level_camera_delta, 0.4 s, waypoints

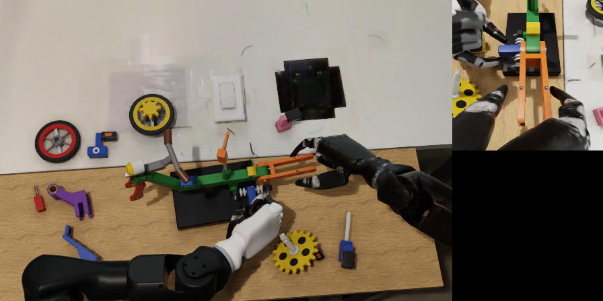R 131 995 340, -73 67 -13, -16 1 99, 48, tips 16 81 171, 14 142 190, 6 91 124, -8 97 116, -31 110 118. L 53 1038 283, -11 61 78, 98 -5 18, 32, tips -12 95 163, -12 149 170, -3 110 116, 11 112 111, 35 114 109. Camera 1118, 0 94 35, 100 0 0

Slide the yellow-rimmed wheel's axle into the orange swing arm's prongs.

R562434504521502510507t500501500i500500500 L506451466500501492510t500499500i500501500
